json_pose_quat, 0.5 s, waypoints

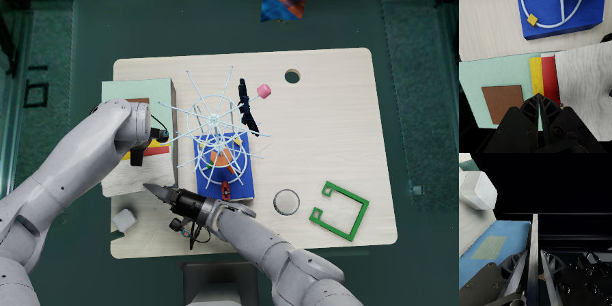R 319 162 128, 44 90 0, 0 0 100, 23. L 432 175 148, 12 6 -99, -99 7 -11, 0. Camera 149 -38 1163, 23 -1 -97, -5 -100 0
{"right": {"position": [0.319, 0.162, 0.128], "rotation": [0.160, 0.162, 0.689, 0.688], "gripper": 0.023}, "left": {"position": [0.432, 0.175, 0.148], "rotation": [0.062, -0.681, 0.730, -0.019], "gripper": 0.000}}

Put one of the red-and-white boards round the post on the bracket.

{"right": {"position": [0.321, 0.168, 0.128], "rotation": [0.161, 0.162, 0.688, 0.689], "gripper": 0.022}, "left": {"position": [0.447, 0.165, 0.144], "rotation": [0.041, -0.674, 0.736, -0.044]}}
